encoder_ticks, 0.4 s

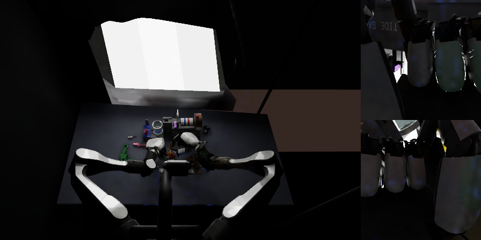R joints -44 -77 63 23 47 -42, 406 23 91, -15 97 -20, -98 -17 -9, 8, tips 30 89 67, 32 55 71, 19 75 5, 35 73 -7, 50 72 -24. L joints 40 -75 49 101 63 -75, 405 60 22, 18 -76 -63, 97 26 -3, 19, tips 39 -100 65, 37 -55 68, 19 -76 8, 34 -73 -5, 46 -74 -24. Camera -130 -3 1137, 57 -1 -82, 0 -100 2
1542,1173,2761,2307,2588,1571,8,30,89,67,32,55,71,19,75,5,35,73,-7,50,72,-24,2504,1198,2611,3194,2766,1197,19,39,-100,65,37,-55,68,19,-76,8,34,-73,-5,46,-74,-24

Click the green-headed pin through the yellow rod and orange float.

1535,1172,2761,2307,2569,1562,0,30,89,67,32,55,72,19,75,5,35,73,-7,50,72,-24,2504,1201,2607,3193,2768,1197,0,39,-100,65,38,-54,68,19,-76,8,34,-73,-5,46,-74,-24
